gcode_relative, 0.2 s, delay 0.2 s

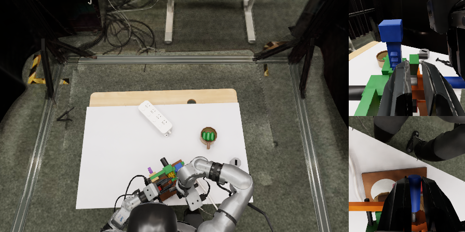R 145 -66 204, -30 10 -95, -43 87 23, 13. L 196 -27 228, 49 -87 -9, -87 -49 -5, 12. Camera 65 -42 1196, 38 0 -92, -3 -100 -1

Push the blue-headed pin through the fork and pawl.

T1 G91 G1 X2.9 Y1.5 Z0.1 A0.0 B-0.2 C-0.9 S0.0
T2 G91 G1 X-1.6 Y-1.3 Z-0.2 A-0.1 B0.1 C-0.6 S28.4
